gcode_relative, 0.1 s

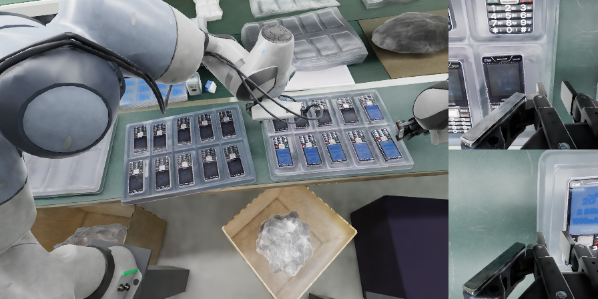R 535 -437 41, 6 1 -100, -23 97 -1, 24. L 549 9 47, 6 1 -100, -23 97 0, 25. Camera 74 13 705, 45 16 -88, 17 -98 -9

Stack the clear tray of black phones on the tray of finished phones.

T1 G91 G1 X0.0 Y0.0 Z0.0 A0.0 B0.0 C0.0 S24.5
T2 G91 G1 X0.0 Y0.0 Z0.0 A0.1 B-0.1 C-0.2 S24.3
